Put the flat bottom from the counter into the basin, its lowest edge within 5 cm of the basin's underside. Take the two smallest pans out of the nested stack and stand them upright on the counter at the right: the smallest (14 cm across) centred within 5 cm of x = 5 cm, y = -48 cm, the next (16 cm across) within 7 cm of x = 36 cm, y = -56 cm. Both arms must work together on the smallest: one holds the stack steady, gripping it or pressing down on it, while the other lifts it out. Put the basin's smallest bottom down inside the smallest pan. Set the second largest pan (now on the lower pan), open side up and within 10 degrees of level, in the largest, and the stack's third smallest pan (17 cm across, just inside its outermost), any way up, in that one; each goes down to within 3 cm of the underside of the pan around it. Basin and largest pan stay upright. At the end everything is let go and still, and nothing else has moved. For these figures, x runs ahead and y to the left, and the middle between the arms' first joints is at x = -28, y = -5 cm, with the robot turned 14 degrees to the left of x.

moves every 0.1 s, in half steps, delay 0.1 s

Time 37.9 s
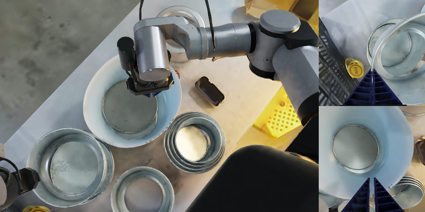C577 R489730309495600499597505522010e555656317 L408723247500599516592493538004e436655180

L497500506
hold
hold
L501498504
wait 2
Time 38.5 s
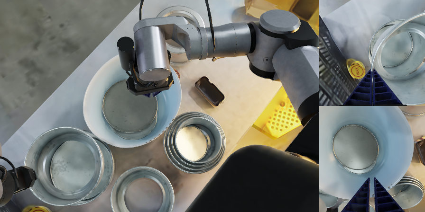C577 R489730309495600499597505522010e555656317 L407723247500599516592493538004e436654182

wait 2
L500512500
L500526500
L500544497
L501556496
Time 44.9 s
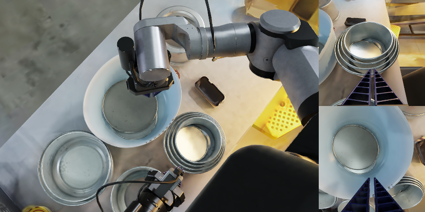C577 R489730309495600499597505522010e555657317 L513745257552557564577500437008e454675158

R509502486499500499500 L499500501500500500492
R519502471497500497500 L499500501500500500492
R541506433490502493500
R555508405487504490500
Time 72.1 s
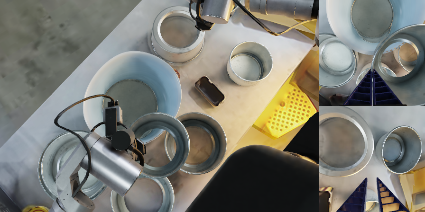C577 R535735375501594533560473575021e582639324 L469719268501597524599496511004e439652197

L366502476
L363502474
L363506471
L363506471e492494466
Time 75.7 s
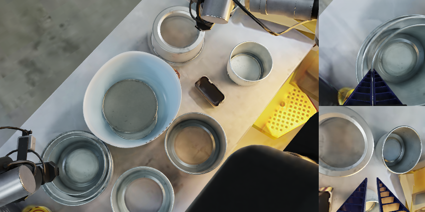C577 R535735375501594533560473575021e582639324 L411750256501597525599496513004e439658188

L503504497
L503504497
L501504499
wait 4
L500500500500500500514
L500500500500500500507
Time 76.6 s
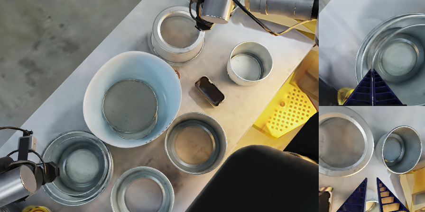C577 R535735375501594533560473575021e582639324 L412751256501597525599496513005e439658188

hold
hold
hold
hold
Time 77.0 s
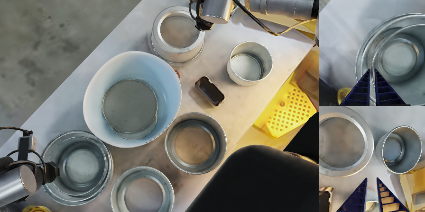C577 R535735375501594533560473575021e582639324 L412751256501597525599496513011e439658187

hold
L500488500
L500476500
L496454499
L492440500
L472420500
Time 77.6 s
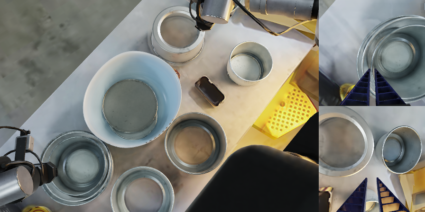C577 R535735375501594533560473575021e582639324 L411745256501597525599496513011e437655186

L460408496
L455408496
L460418496
L472442497
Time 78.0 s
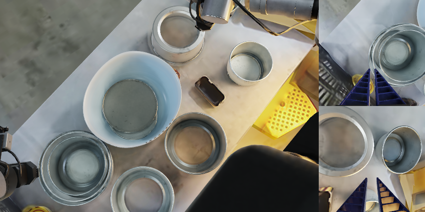C577 R535735375501594533560473575021e582639324 L404727255501597525599495513011e433648184

L480462497
L493484498
L496494499
hold
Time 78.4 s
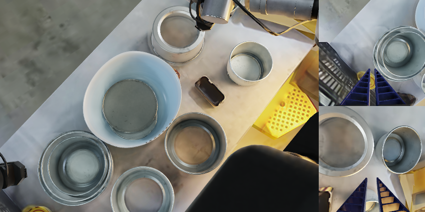C577 R535735375501594533560473575021e582639324 L401721255501597525599496513011e432644184

hold
hold
hold
hold
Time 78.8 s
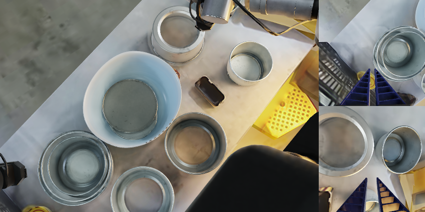C577 R535735375501594533560473575021e582639324 L401721255501597525599496513011e432644184

hold
hold
hold
hold
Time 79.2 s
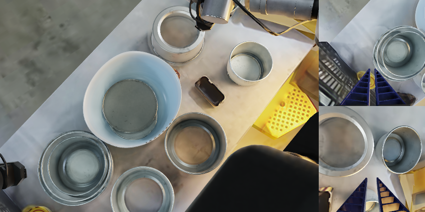C577 R535735375501594533560473575021e582639324 L401721254501597525599496513011e432644184

hold
hold
hold
hold
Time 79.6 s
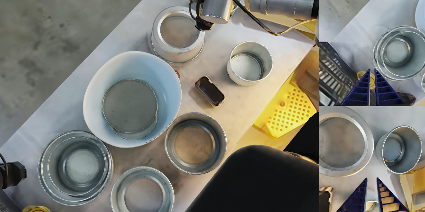C577 R535735375501594533560473575021e582639324 L401721254501597525599496513011e432644184

done
